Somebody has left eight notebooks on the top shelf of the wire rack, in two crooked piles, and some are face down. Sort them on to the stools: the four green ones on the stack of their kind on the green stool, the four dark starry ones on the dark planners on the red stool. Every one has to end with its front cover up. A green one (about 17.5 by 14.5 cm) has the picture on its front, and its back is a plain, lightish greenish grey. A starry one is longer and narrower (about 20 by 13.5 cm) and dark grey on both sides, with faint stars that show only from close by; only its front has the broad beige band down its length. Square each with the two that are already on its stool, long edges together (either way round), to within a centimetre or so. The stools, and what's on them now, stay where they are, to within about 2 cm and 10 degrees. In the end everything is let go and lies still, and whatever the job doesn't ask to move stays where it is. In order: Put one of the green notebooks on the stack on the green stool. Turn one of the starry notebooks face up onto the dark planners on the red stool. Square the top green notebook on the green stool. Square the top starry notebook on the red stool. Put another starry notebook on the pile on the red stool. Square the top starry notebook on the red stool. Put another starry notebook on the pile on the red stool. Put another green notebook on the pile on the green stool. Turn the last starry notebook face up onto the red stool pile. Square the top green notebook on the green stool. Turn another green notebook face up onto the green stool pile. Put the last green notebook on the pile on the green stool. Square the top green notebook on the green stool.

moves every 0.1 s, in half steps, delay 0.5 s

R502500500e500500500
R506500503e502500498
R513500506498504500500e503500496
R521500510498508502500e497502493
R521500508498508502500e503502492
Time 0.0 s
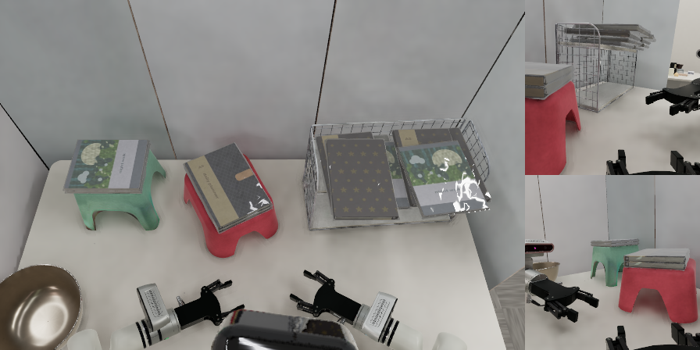C557 R519746331416517551552502586060e570687271 L482752327586523546548496412060e426688266

R529498509498508502500e506502491
R536496515498510502500e506502489
R538496515495512503500e505502487
R540494515495514505500e503504482
R544492516497514506500e505504483
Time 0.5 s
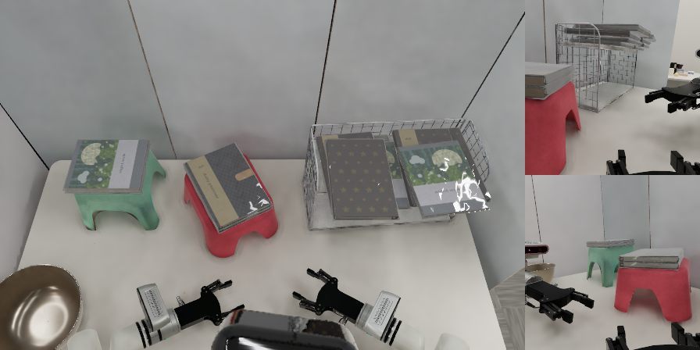C557 R522746333417517553554504584060e571687270 L482752327586523546548496412060e426688266

R545488519497514506500e508502481
R546486517495514505500e502506478
R544484516497516508500e501506474
R536480513498514512500e512500480
R543482512495514513500e517498483
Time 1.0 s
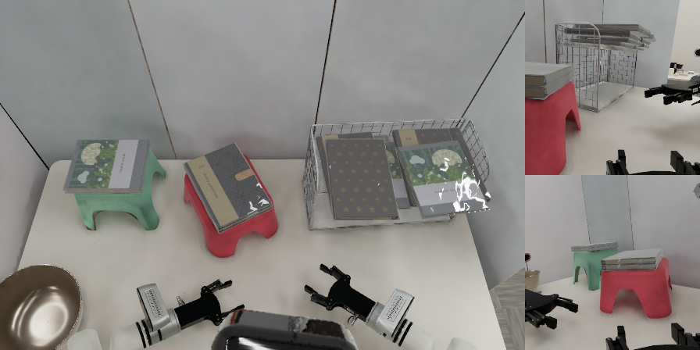C557 R531744337422515561563510577060e574687268 L482752327586523546548496412060e426688266

R546478513496516511500e514500478
R541478510495514513500e507504471
R535476507497514516500e512500480
R536478505495514517500e512498480
R534478504495512515500e511500476
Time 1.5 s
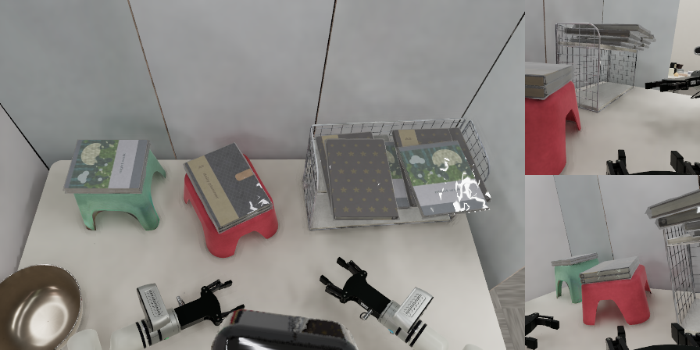C557 R540740340428511569569517570060e576687264 L482752327586523546548496412060e426688266

R534478502495512517500e512498480
R534478502495512517500e513496482
R531482500495512517500e511496482
R531484500495512517500e511496484
R527488497492510519500e511496486
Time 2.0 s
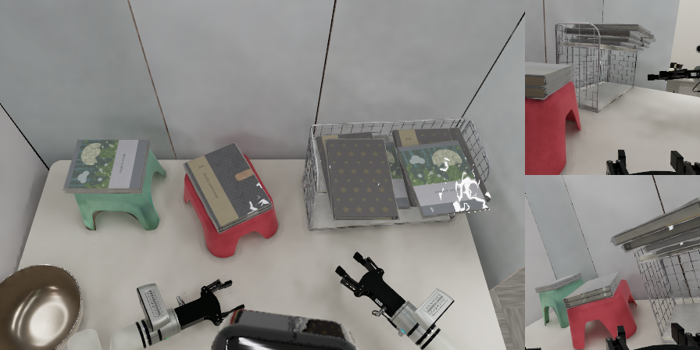C557 R548734341434505575573532561060e579687259 L482752327586523546548496412060e426688266

R527488497495510517500e511496486
R525490495495510515500e509496485
R523494494493508515500e507498483
R521496496494508513500e507498485
R517498495496506509500e506498487
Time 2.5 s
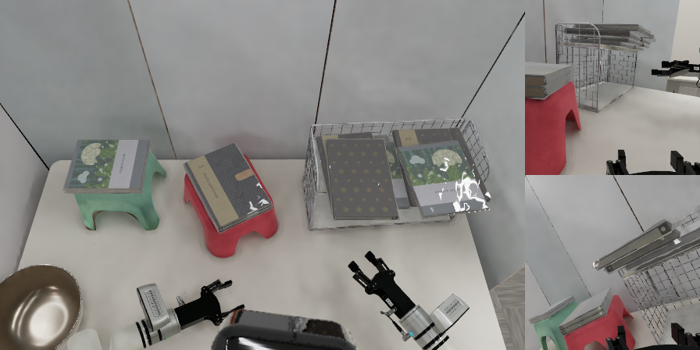C557 R554730341441499581571548552060e582687255 L482752327586523546548496412060e426688266

R517498495497506508500e506498491
R511498498497504506500e504498491
R509498498e503498492
R504500499e502500498
hold
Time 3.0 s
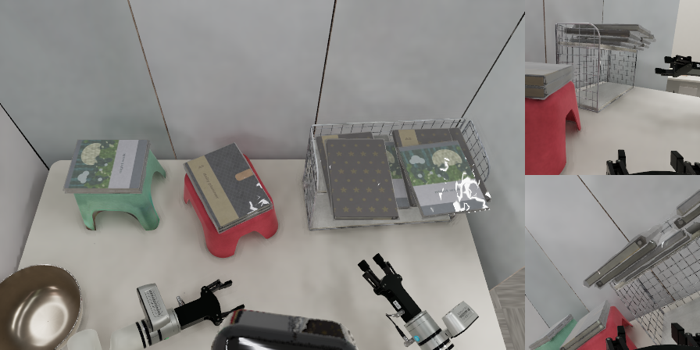C557 R559728339447496585567559545060e583686252 L482752327586523546548496412060e426688266

hold
hold
hold
R506498501e502498500
R517488507499502504500e508496499
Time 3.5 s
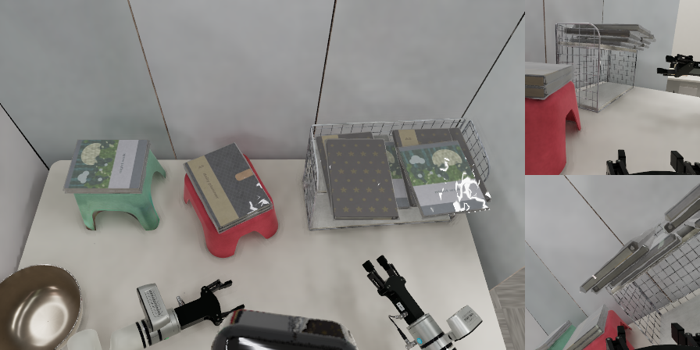C557 R560728339449495586566561543060e584686251 L482752327586523546548496412060e426688266

R532474516501504506500e517492497
R545462522502508509500e525486496
R556452527502508513500e534482492
R566442528501510516500e538476491
R566438528498510520500e543472488
R567438524495508526500e545468486
R568442519493508529500e545464490
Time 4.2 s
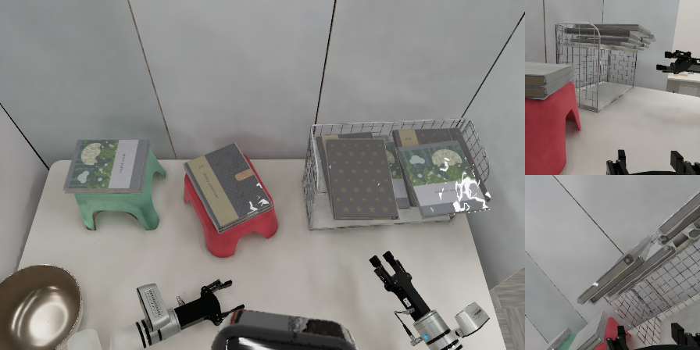C557 R567722343452492587564565541060e588683250 L482752327586523546548496412060e426688266

R564448516490510533500e545460488
R565458512487512536500e543458488
R564470508483512539500e540458491
R562484503481512539500e536458490
R559496499481512537500e532460494
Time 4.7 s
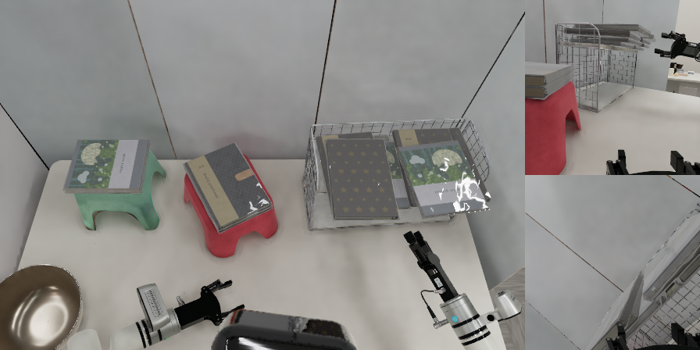C557 R581708348460486591551579535060e597677248 L482752327586523546548496412060e426688266

R554506496479512535500e528462493
R546510492480512531500e524464492
R541514489483510525500e520470493
R530512491486508520500e513478496
R519508495492506511500e509486498
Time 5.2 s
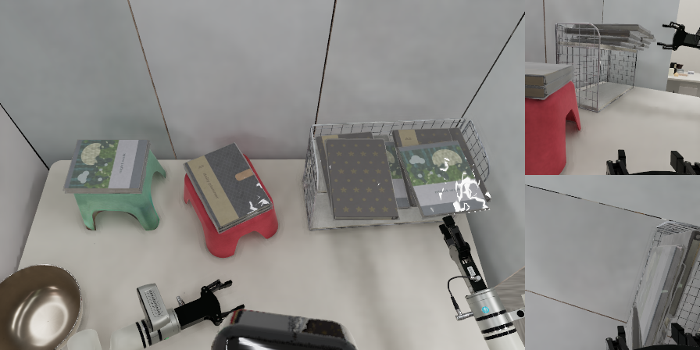C557 R595702350475489596520597517060e607667245 L482752327586523546548496412060e426688266

R507504497e502494498
hold
hold
hold
hold
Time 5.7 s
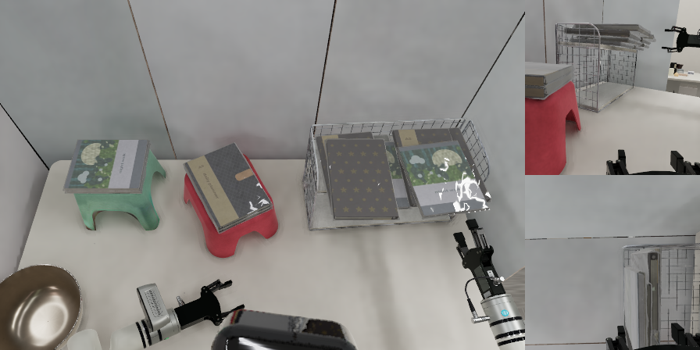C557 R604705348484498599499600502060e611660244 L482752327586523546548496412060e426688266

R492498519500500500474
R485496538500500500474
R480492551502500500484
R482496552
R486496552
R490498553
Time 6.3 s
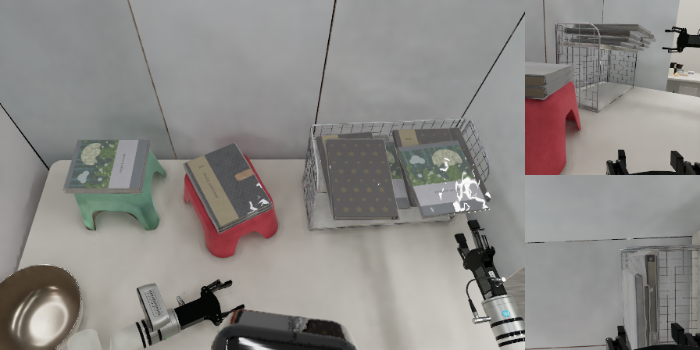C557 R604706349485499599499600501051e611660245 L482752327586523546548496412060e426688266

R494498533500500500465
R496498511500498500465
R500498502500500500479
R500500502500500500489
R498500502500500500489
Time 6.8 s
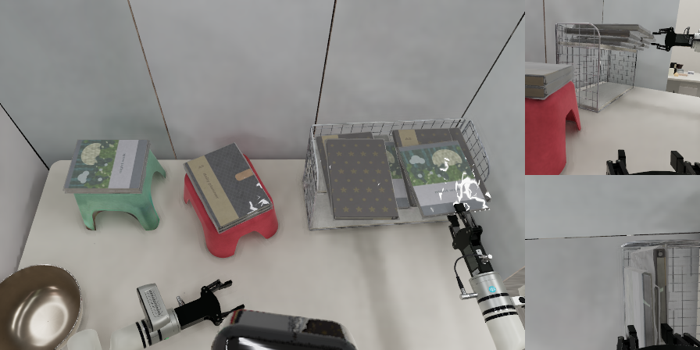C557 R601705362485498599500600502035e611662250 L482752327586523546548496412060e426688266

R500500500500500500489
R499470494 L489460506504500501474
R500438490 L480420511506500503474
R505420487498500498490 L483424503521500508484e519514418
R507420483 L490452498534500512500
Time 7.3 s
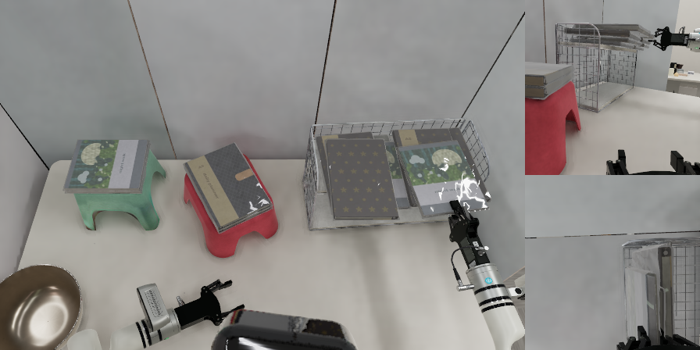C557 R600705363485498599499600502012e612660251 L482752327586523546548496412060e427689262

R506452489 L487460506534498512500
R505484497 L490456510534498512500
L492456511534498514500
R498496500 L490456510534498514500e487498469
R500496500 L492456511534498514500e479496470
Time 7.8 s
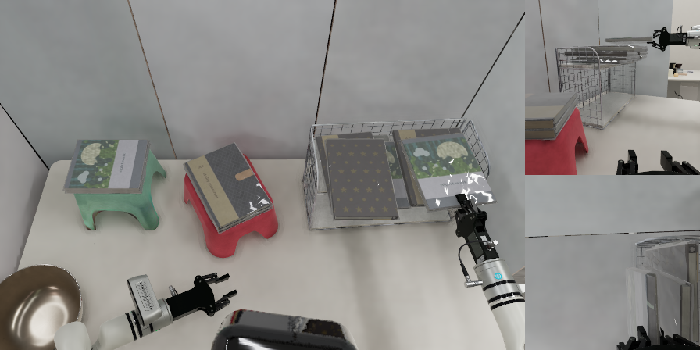C557 R599691361484500599499600500012e615653247 L479738330585521548547512412035e430691252

R500496500 L481460515534496516500
R500496500 L487460516533496518500
L491458517531496518500
L493460517531496518500e487496481
L493460517533496518500e479494482
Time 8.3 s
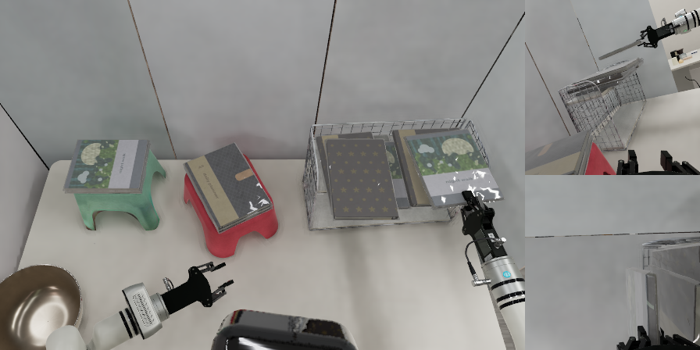C557 R600690360484500599500600500012e617649245 L477726333582515555543546422035e431691245

L487462518533496518500
L490462519531496518500
L494460521531494518500
L496460522531494520500e486496487
L496462522531494520500e478494488
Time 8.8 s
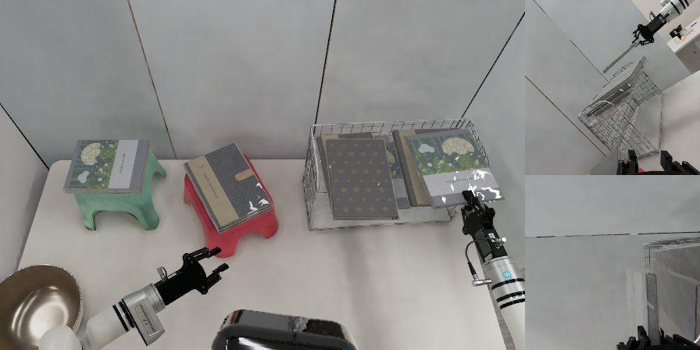C557 R600689360484500599500600500012e617649245 L475714337578510561533577445035e429691240

L490462523531494522500
L495478513516496511500
L498482512514496511500
L497478516520496514500e479494494
L497476516520496512500e470492495
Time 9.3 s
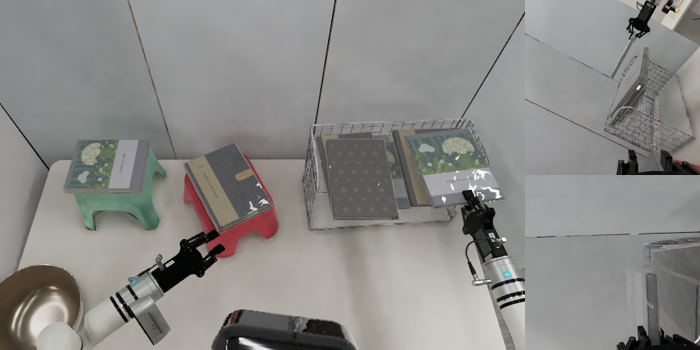C557 R600689360484500599500600500012e617649245 L474704342575505566521593470035e428690239

L494488509509496508500
L499490506507498507500
L499490506509498508500
L499490508509498508500e476492498
L499488508509498506500e472492499
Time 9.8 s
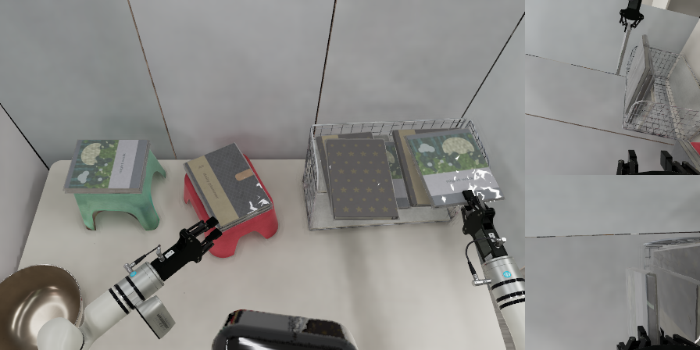C557 R600689360484500599500600500012e617649245 L474697346572502570509599488035e425689238

L494490509509498506500
L499488508509498506500
L501490506507498505500
L501494504e484494499
Le484494499
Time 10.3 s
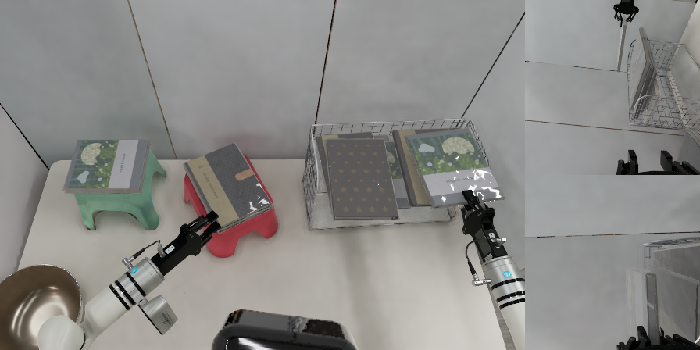C557 R600689360484500599500600500012e617649245 L473695348570501571504600495035e422689238

hold
hold
hold
R478502498500496500490
R454504496500492500490
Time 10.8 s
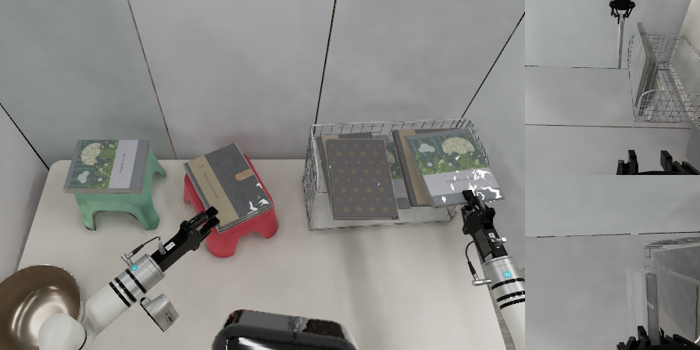C557 R600689360484500599500600500012e617649245 L473694349569500572500600500035e420688238

R442508495498488502490
R443508498498488502490
R443506500500490500490
R442506497500490502490
R442508497500488502490
R441506499500488500490
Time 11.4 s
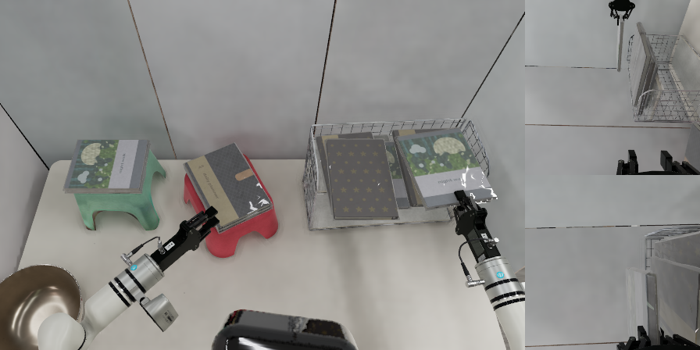C557 R593690359480500598500600500012e616649245 L473694349570500572500600500035e419688238

R441506499500488500490
R440506497500488502490
R442504497500490502490
R439504499500490502490
R439506499500488502490
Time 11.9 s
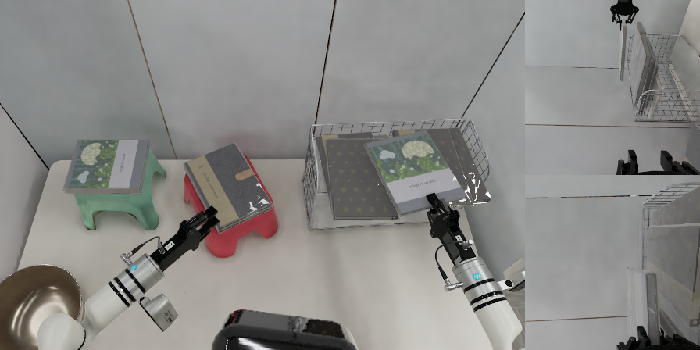C557 R579691359471500596501600500012e616652247 L473693349569500572500600500035e419688238

R439506499500488500490
R441502499500488500490
R440502497500488502490
R440502497500490502490
R439504499500490502490
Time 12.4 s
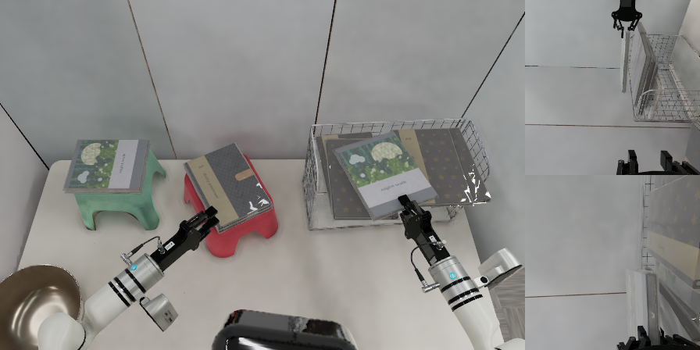C557 R564692358461500592500600500012e614655249 L473693349569500572500600500035e419688238

R439502499500488502490
R439502499500488500490
R440500497500488500490
R440502497500488502490
R439500499500488500490
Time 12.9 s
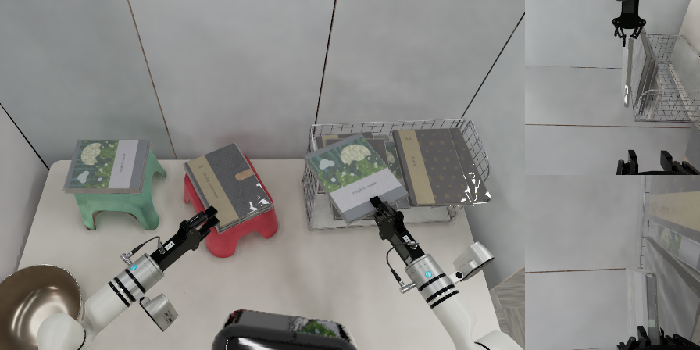C557 R551693358454500589500600500012e613658252 L473693349569500572500600500035e419688238

R439502499500488500490
R440500497500490502490
R440500497500490500490
R439498499500488502490
R439496499500488502490
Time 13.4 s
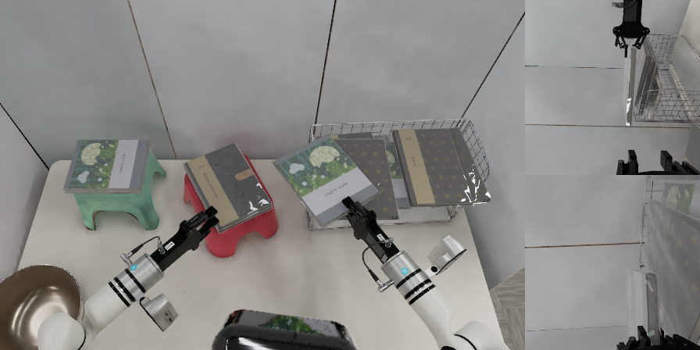C557 R535693357444500583500600500012e610662257 L473693349569500572500600500035e419688238

R439502499500488500490
R439502499500490500490
R445502498500490500490
R453500500498492502490
R462502499498492502490
